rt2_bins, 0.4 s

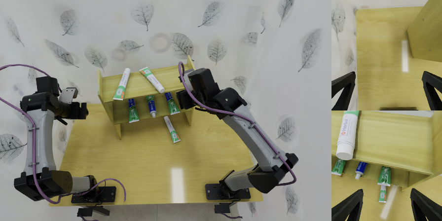R 301 -117 378, 69 32 -64, 41 -91 -1, 60. L 280 356 298, 46 0 -89, -2 -100 -1, 90. Camera -183 -42 959, 57 1 -82, -2 -100 -2

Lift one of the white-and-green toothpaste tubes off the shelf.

0 128 155 134 129 119 140 84 128 128 128 128 128 128 0
